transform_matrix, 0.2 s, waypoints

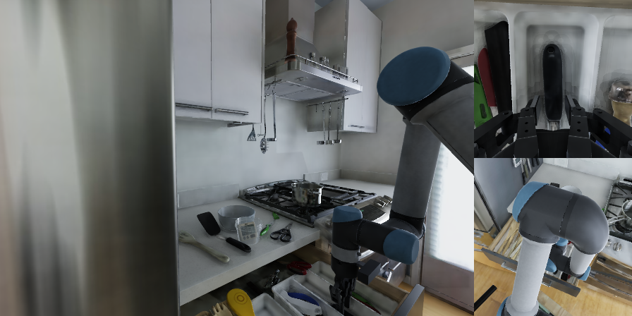R 347 220 -115, 0 0 -100, -29 96 0, 33. Camera -65 718 379, 94 -34 -7, -34 -94 0
matrix: -0.957 -0.292 0.000 0.347 -0.292 0.957 -0.002 0.220 0.001 -0.002 -1.000 -0.115; gripper: 0.033

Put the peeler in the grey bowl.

matrix: -0.954 -0.300 -0.003 0.347 -0.300 0.954 -0.001 0.220 0.004 0.000 -1.000 -0.121
